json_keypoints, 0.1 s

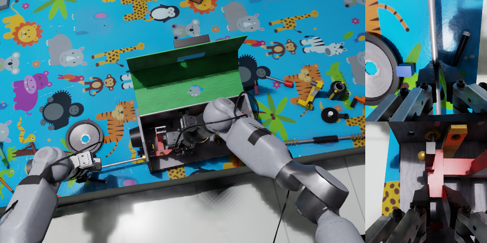R 501 60 275, -1 50 -87, 100 1 -1, 18. L 485 333 277, 18 -14 -97, -98 -6 -18, 8. Camera 105 84 1605, 35 -6 -93, -17 -99 0
{"right": {"points": [501.9, 0.1, 379.2, 481.6, 60.0, 275.5, 519.6, 60.5, 275.2]}, "left": {"points": [462.6, 349.8, 393.8, 471.0, 332.2, 274.6, 498.2, 333.8, 279.5]}}

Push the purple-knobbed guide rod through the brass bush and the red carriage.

{"right": {"points": [501.6, 0.0, 379.1, 490.4, 60.1, 275.4, 510.4, 60.3, 275.3]}, "left": {"points": [464.5, 342.8, 394.4, 476.6, 324.6, 276.0, 496.3, 325.7, 279.5]}}
